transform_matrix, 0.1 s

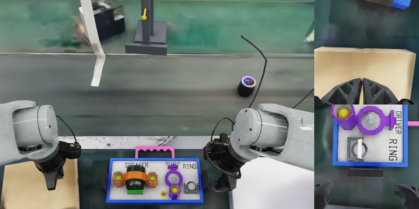R 305 -164 97, 0 26 -97, 100 0 0, 78. L 295 267 109, 0 1 -100, -98 -20 0, 0. Camera 0 11 855, 58 -1 -81, 0 -100 1
right matrix: 0.005 1.000 -0.002 0.305 0.967 -0.004 0.256 -0.164 0.256 -0.004 -0.967 0.097; gripper: 0.078
left matrix: 0.198 -0.980 0.000 0.295 -0.980 -0.198 0.006 0.267 -0.006 -0.001 -1.000 0.109; gripper: 0.000

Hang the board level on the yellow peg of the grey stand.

right matrix: 0.005 1.000 -0.002 0.305 0.967 -0.004 0.256 -0.164 0.256 -0.003 -0.967 0.097; gripper: 0.079
left matrix: 0.138 -0.990 -0.002 0.298 -0.988 -0.137 -0.076 0.239 0.075 0.012 -0.997 0.106; gripper: 0.041
